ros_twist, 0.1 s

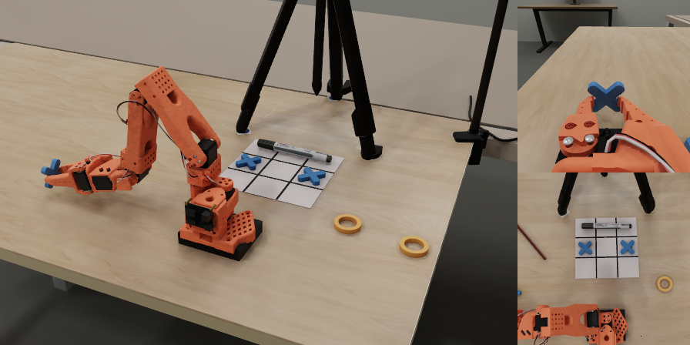R -24 296 38, -5 97 -23, 100 5 0, 26. Camera -677 -368 565, 78 36 -51, 42 -91 0

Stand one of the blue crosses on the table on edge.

twist: {linear: {x: -0.010, y: 0.012, z: -0.023}, angular: {x: 0.17, y: 0.01, z: 0.03}}
gripper: {position: 0.013}
